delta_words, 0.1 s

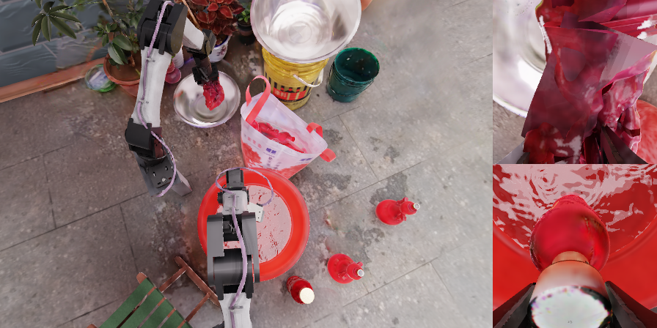R -33 921 124, -1 100 -2, -24 -2 -97, 45. L -167 916 681, 2 100 5, 97 -3 25, 36. Camera 1167, 0 95 32, 100 0 0

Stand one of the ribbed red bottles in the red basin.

R left 2 down 12 away 6 tipaway 1 tipright 1 close 45 L left 13 down 30 away 21 tipnear 4 cw 1 tipleft 1 close 36
